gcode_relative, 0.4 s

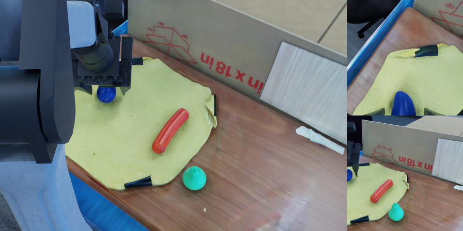R 303 242 27, 39 28 -88, 59 -81 0, 66. Camera 0 -162 591, 48 36 -80, 61 -80 0

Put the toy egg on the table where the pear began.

G91 G1 X-0.1 Y-0.1 Z-0.5 A0.1 B-0.2 C0.0 S31.6
